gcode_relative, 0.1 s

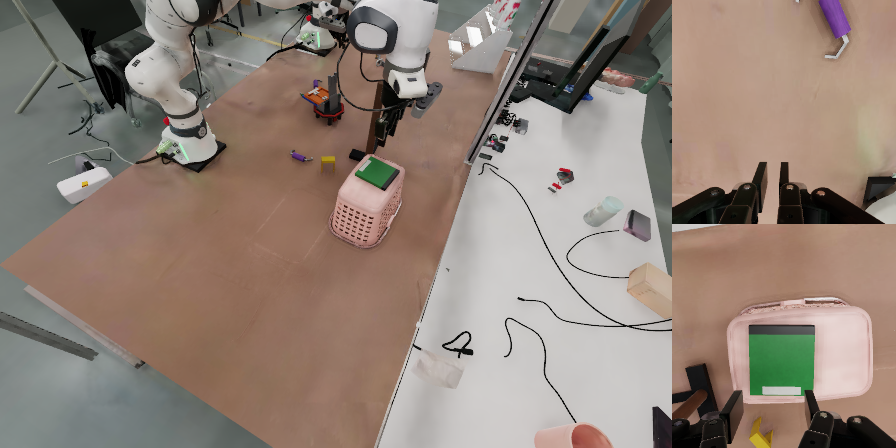R 705 -438 310, 0 0 -100, -12 -99 0, 56. L 233 276 172, 0 27 -96, -100 0 0, 14. Camera 861 -1149 871, -22 54 -81, 89 44 6

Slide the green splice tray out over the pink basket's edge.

T1 G91 G1 X0.7 Y-0.2 Z-0.3
T2 G91 G1 X0.0 Y0.0 Z0.0 A0.0 B0.0 C0.0 S14.0
